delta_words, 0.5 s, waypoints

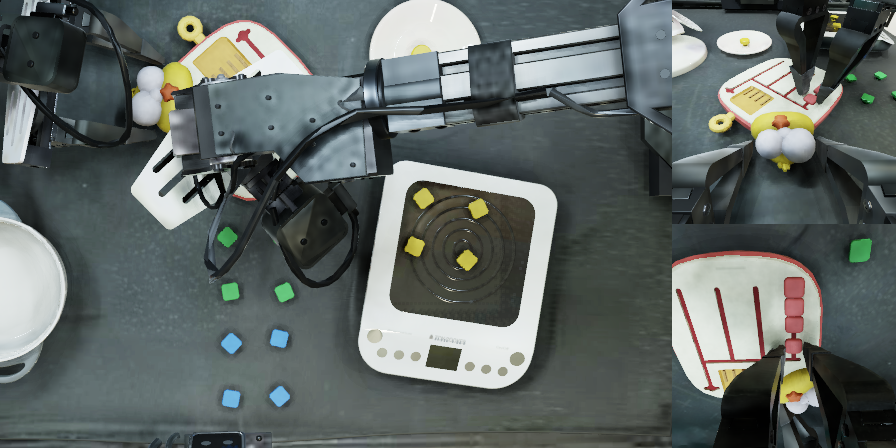R -4 848 66, -3 100 1, -73 -2 -68, 12. L -60 865 104, 87 47 -15, -14 -5 -99, 54. Camera 884, 11 99 0, 99 -11 0

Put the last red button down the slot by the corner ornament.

R right 6 up 1 near 6 tipaway 0 close 12 L away 1 tipaway 0 close 40
